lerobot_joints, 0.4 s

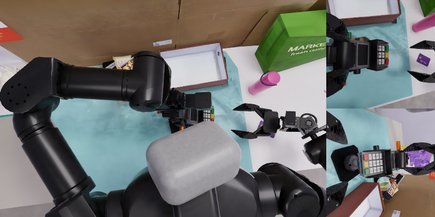R joints 65 -57 -26 -115 -34 -23 56, 209 -239 181, 24 89 -38, 96 -27 -2, 77. L joints -102 26 -91 -126 103 68 5, 252 -49 255, -7 -35 -94, -99 16 1, 54. Camera 139 44 1116, 16 -2 -99, -12 -99 0
{"right_j1.pos": 65.2, "right_j2.pos": -56.9, "right_j3.pos": -26.4, "right_j4.pos": -115.4, "right_j5.pos": -34.4, "right_j6.pos": -22.8, "right_j7.pos": 56.2, "right_grip.pos": 83, "left_j1.pos": -102.3, "left_j2.pos": 26.0, "left_j3.pos": -91.1, "left_j4.pos": -126.1, "left_j5.pos": 102.8, "left_j6.pos": 68.1, "left_j7.pos": 5.4, "left_grip.pos": 58}

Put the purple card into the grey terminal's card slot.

{"right_j1.pos": 67.4, "right_j2.pos": -54.0, "right_j3.pos": -28.8, "right_j4.pos": -108.6, "right_j5.pos": -32.4, "right_j6.pos": -25.9, "right_j7.pos": 58.4, "right_grip.pos": 76, "left_j1.pos": -102.3, "left_j2.pos": 26.0, "left_j3.pos": -91.1, "left_j4.pos": -126.1, "left_j5.pos": 102.8, "left_j6.pos": 68.1, "left_j7.pos": 5.4, "left_grip.pos": 14}
